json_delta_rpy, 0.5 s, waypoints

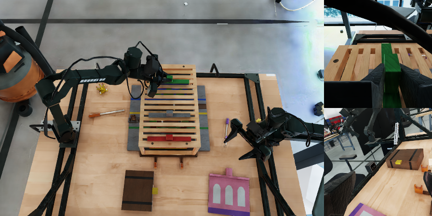R -89 -256 216, -54 84 -10, 82 49 -29, 80. L 216 -9 221, 1 -95 -31, -100 -1 0, 14. Camera -297 12 1047, 41 1 -91, 2 -100 0

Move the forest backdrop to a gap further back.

{"right": {"position": {"x": 0.0, "y": 0.0, "z": 0.3}, "rotation": {"roll": -0.1, "pitch": 0.1, "yaw": 0.0}}, "left": {"position": {"x": 3.2, "y": 0.1, "z": 146.1}, "rotation": {"roll": -0.1, "pitch": -0.1, "yaw": 0.0}, "grip": 0.00}}
